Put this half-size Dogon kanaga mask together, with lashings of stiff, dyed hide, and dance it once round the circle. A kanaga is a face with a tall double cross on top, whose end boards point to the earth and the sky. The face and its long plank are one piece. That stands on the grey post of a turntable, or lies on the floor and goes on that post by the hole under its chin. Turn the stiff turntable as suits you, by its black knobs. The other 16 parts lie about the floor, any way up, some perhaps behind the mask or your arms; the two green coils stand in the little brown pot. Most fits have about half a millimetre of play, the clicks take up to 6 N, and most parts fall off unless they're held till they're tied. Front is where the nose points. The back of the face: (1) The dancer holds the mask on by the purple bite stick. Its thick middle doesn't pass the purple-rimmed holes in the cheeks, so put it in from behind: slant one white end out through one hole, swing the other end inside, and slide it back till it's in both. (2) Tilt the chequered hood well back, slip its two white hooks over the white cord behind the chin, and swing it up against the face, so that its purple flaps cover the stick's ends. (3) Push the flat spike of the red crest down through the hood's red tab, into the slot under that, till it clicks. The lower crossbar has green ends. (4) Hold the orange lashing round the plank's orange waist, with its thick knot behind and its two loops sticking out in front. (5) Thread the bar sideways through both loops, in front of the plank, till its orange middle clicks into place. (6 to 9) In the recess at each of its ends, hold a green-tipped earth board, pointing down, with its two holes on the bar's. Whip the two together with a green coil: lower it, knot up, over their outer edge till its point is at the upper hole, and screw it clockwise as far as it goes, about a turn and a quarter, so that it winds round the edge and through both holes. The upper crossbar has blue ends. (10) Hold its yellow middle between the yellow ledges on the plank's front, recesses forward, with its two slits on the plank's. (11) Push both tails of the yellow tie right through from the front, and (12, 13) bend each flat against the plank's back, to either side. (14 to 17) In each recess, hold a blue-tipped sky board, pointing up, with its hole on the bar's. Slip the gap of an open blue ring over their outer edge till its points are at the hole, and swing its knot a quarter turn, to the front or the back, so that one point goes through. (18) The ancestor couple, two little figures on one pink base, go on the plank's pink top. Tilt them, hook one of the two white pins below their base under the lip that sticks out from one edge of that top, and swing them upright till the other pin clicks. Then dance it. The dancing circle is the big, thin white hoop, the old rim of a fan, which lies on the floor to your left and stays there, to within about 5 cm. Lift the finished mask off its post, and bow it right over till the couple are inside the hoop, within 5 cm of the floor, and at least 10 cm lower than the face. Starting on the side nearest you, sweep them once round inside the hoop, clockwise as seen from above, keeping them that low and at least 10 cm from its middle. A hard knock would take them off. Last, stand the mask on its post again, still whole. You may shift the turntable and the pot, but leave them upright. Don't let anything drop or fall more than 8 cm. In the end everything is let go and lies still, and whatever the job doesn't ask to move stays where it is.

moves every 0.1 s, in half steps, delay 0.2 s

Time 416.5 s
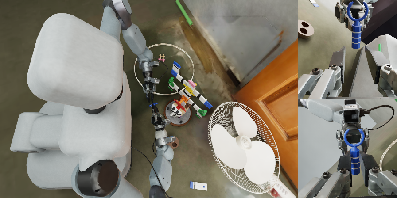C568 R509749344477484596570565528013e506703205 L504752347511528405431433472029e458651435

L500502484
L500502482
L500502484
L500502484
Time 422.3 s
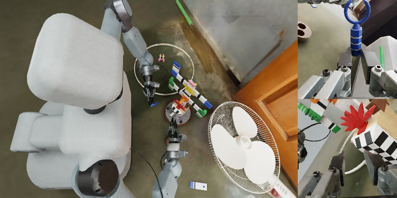C568 R546771324510517598563575481029e502697194 L505754341511528405431433473013e458654434

R612580404458536515500e500484482
R598580390456534517500e500486484
R588572378456534515500e500484482
R574564369456532515500e498484482
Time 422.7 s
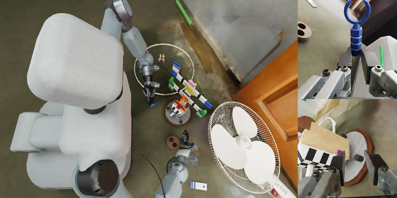C568 R569790306531548582544569443029e502695191 L505754341511528405431433473013e458654434

R558556363456530517500e498486484
R547544359458528517500e498486484
R533532359460524517500e498484484
R521522362460522515500e498484484
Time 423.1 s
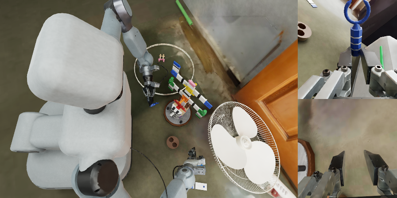C568 R582805277539576552519549415029e501692187 L505754341511528405431433473013e458654434

R514512368462520515500e498486486
R504504380468516515500e498488488
R502496390470514511500e498488488
R498492400472512511500e498488488
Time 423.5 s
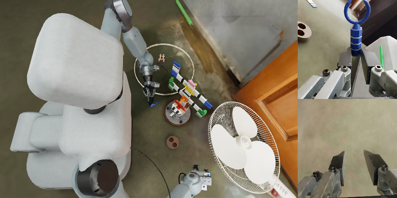C568 R585811247534592522500523403029e501689185 L505754341511528405431433473013e458654434

R495488422478510510500e498490492
R499486438484508506500e498492492
R499488456488504504500e498494494
R500492476492502502500e500496496
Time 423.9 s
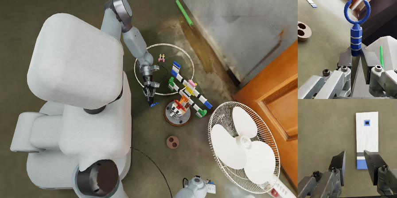C568 R583810227527596501490504401029e501688183 L505754341511528405431433473013e458654434

R504494494e500498498
R504496500
R504496500
hold
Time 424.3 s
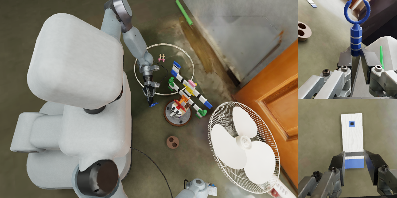C568 R583808222525597496488499401029e500687182 L505754341511528405431433473013e458654434

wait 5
R500506500500500500528
R502512500500500500528
R502516500500500500519
R502518500500500500506
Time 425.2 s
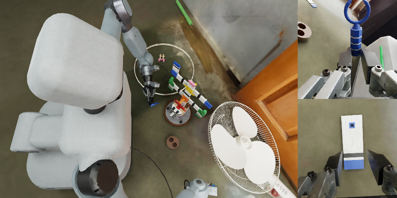C568 R584809222526597496488499401045e501687182 L505754341511528405431433473013e458654434

R500520498
R500520498
R500518498
R500518500
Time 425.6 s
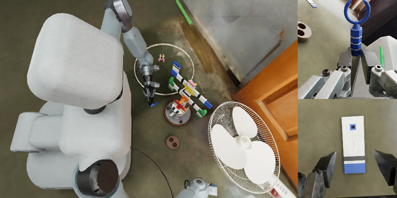C568 R585811222526597497489500401057e501688184 L505754341511528405431433473013e458654434

R498514500
R498514498
R498516498
R498520500
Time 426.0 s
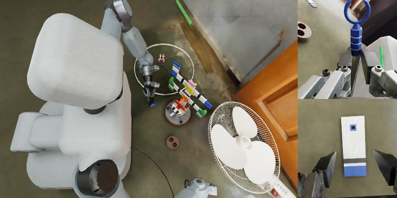C568 R585813222526597497489500401057e502689185 L505754341511528405431433473013e458654434

R498520500
R498520498
R498520498
R496518498
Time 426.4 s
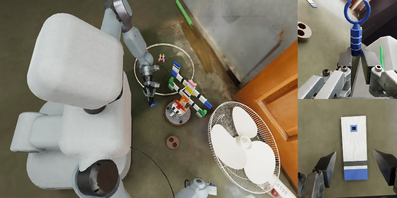C568 R586816222526596497489500401057e503691187 L505754341511528405431433473013e458654434

R496518498
R496520498
R494518500
R494514500
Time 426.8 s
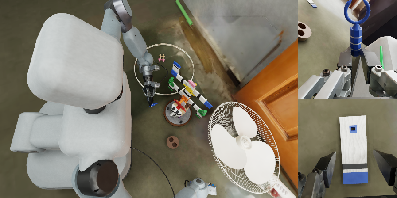C568 R586819222526596497489500401057e503692188 L505754341511528405431433473013e458654434

R494512500
R496510500
R494508500
R494506500
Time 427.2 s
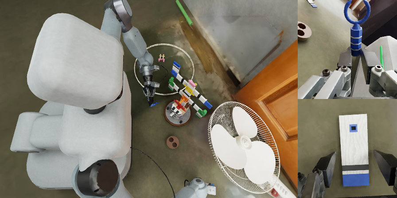C568 R586820222526596497488500401057e504692189 L505754341511528405431433473013e458654434

R496504500
R496504500
R496504500
R496504500
R496504500
R496504500
R498502500
R498502502
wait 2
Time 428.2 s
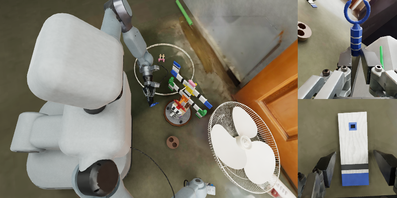C568 R586821222526597496488499401057e504693190 L505754341511528405431433473013e458654434

R500500500500500500460
R500500500500500500460
R500500500500500500460
R500500500500500500460
R500500500500500500460
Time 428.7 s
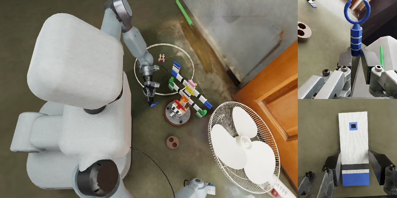C568 R586821222526597497488499401041e504693190 L505754341511528405431433473013e458654434

R500500500500500500460
R500484500
R498468500
R496438502
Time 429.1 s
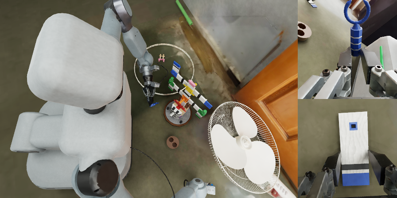C568 R585821222526597496488499401041e503692189 L505754341511528405431433473013e458654434

R494412506
R502436510
R506474514
R502496508
